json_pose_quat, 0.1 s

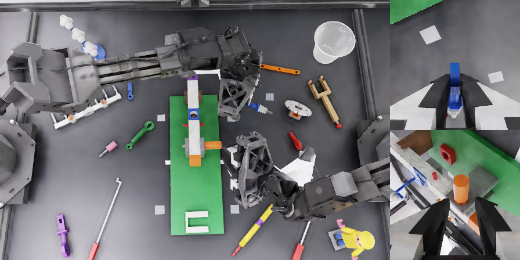R 2 -64 87, 62 48 -62, -70 -1 -71, 24. L 132 -110 73, -6 -15 -99, 92 -39 0, 8. Camera -156 -7 800, 29 1 -96, -1 -100 -1
{"right": {"position": [0.002, -0.064, 0.087], "rotation": [0.426, -0.704, 0.559, -0.103], "gripper": 0.024}, "left": {"position": [0.132, -0.110, 0.073], "rotation": [0.045, 0.830, 0.552, -0.064], "gripper": 0.008}}

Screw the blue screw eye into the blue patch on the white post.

{"right": {"rotation": [0.425, -0.704, 0.559, -0.103], "gripper": 0.025}, "left": {"position": [0.131, -0.101, 0.080], "rotation": [0.050, 0.842, 0.536, -0.041], "gripper": 0.000}}
